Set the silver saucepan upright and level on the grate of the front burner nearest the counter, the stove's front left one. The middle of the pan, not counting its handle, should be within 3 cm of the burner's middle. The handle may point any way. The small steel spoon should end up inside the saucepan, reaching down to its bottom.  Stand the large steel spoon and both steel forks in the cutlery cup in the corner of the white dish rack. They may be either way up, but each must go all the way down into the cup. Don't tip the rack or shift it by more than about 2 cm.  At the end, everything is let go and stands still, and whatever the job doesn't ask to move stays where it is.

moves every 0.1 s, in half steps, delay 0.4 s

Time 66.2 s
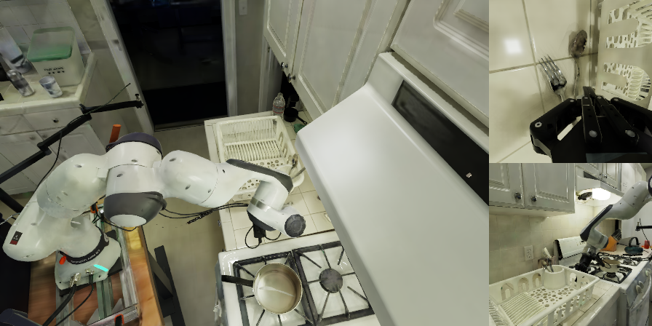C549 R525738390487575564488434574000e438618336

R512518511
R509518496493506496500
R506518481488508497500
R506518471482514498500
R505518460478518499500
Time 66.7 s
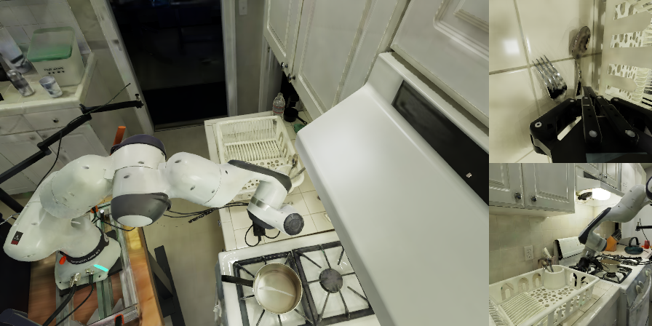C549 R525742393487575565488434574000e439620337

R502516453471522500500
R497516450467522501500
R493514447465524502500
R489514446462524504500
R490514444460526504500
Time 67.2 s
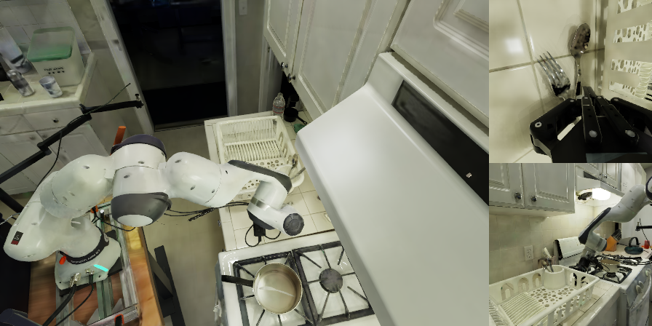C549 R527742391490577563491436576000e439620338

R490512444460526504500
R490512444458528503500
R490512443458528503500
R488502452465522502500
R486492462473516500500
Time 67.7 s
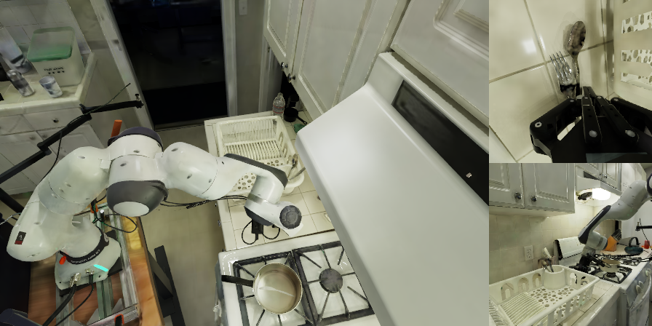C549 R529743385495585552503448585000e437617342

R485472468475516501500
R484452472475516501500
R480446479471522500528
R476444489467526501528
R468454495463530502525
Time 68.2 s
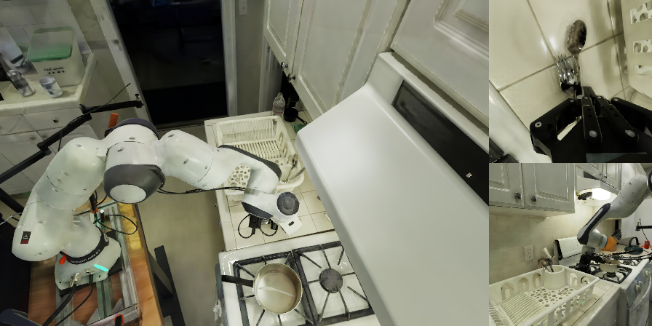C549 R529743380498592538515463591000e434613347

R464462498461532502516
R463468500461532502507
R464472498461532502500
R470474495467526501500
R473478492475522501500
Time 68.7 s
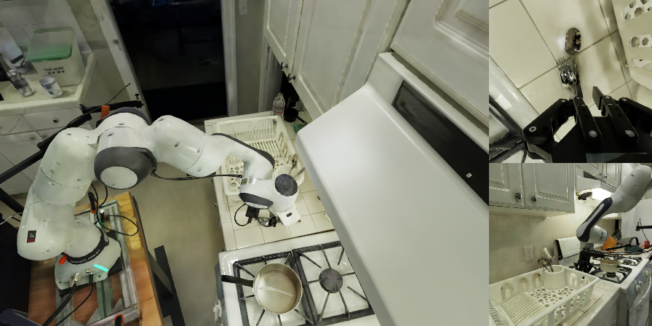C549 R528736377499597523528478594024e430609353

R477480491484514500500
R482484488490510500500
R484484488494506501500
R483486492496504501500
R483486494
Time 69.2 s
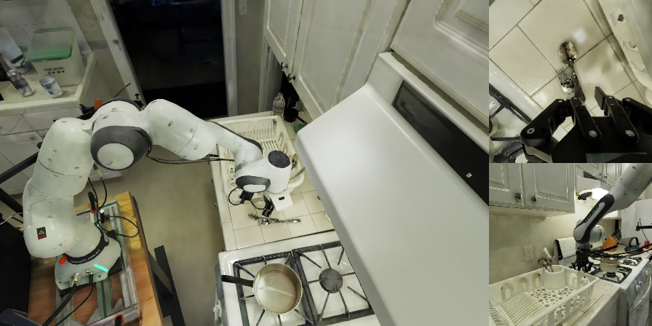C549 R525734378500600504542497591027e425606361

R484486497
R486486499
R487488501
R491492502
R496498501
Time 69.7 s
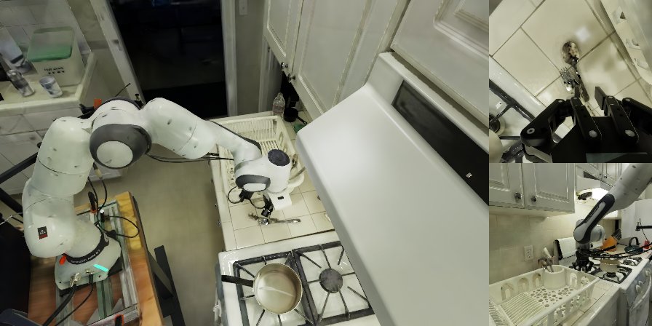C549 R524733377499600501545499589027e424606362

hold
R502504498
R504504499
R504502499
R506502499
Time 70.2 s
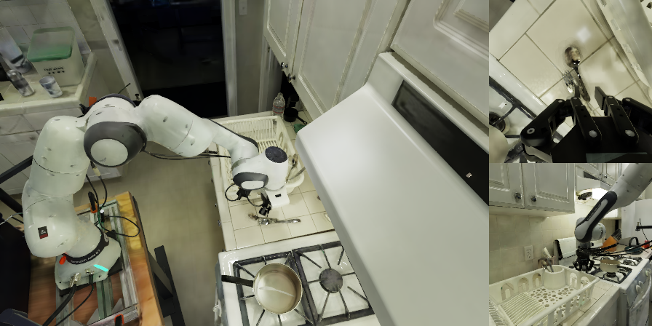C549 R522731377499600500545500589027e422604362

R506502499
R506502499
R506502499
R506502499
R506502501
R504502501
R504502501
R504502501
R504502501
R504502501
R504504501
R504504501
R502504500
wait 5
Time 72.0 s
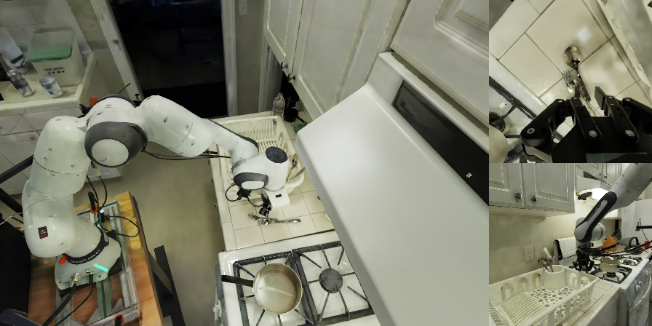C549 R522732377499600500545500589027e423604362

R508498500500496500500
R515500497500492502500
R536500496501480504500
R551502493502470509500
R565502492503462513500
R575504492503458515500
R579506493503456515500
R577508496501460513500
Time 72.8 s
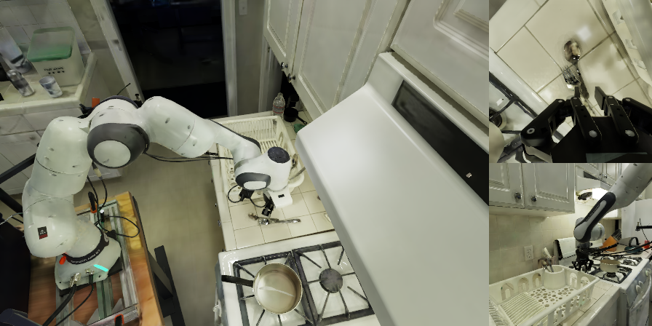C549 R525731376499600500541500591027e424606361

R563510502502466511500
R554510506502472509500
R545508508500476508500
R539506507501478506500
R533504507501480506500
